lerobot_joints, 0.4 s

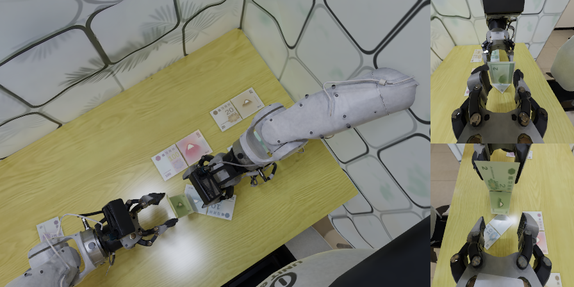R joints -6 -49 -29 -103 -33 -15 1, 314 29 110, 0 84 -55, 100 0 1, 73. L joints 7 -41 42 -85 53 -25 57, 310 100 156, -7 -99 -15, -100 7 0, 48. Camera 224 33 912, 20 -12 -97, -53 -85 0
{"right_j1.pos": -6.0, "right_j2.pos": -49.0, "right_j3.pos": -29.1, "right_j4.pos": -102.6, "right_j5.pos": -32.9, "right_j6.pos": -15.1, "right_j7.pos": 0.7, "right_grip.pos": 60, "left_j1.pos": 7.0, "left_j2.pos": -41.3, "left_j3.pos": 41.5, "left_j4.pos": -85.2, "left_j5.pos": 53.3, "left_j6.pos": -24.7, "left_j7.pos": 57.2, "left_grip.pos": 40}

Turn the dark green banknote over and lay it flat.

{"right_j1.pos": -6.1, "right_j2.pos": -49.0, "right_j3.pos": -29.1, "right_j4.pos": -102.5, "right_j5.pos": -32.9, "right_j6.pos": -15.0, "right_j7.pos": 0.7, "right_grip.pos": 60, "left_j1.pos": 14.2, "left_j2.pos": -43.2, "left_j3.pos": 36.5, "left_j4.pos": -83.5, "left_j5.pos": 50.9, "left_j6.pos": -21.4, "left_j7.pos": 60.1, "left_grip.pos": 34}
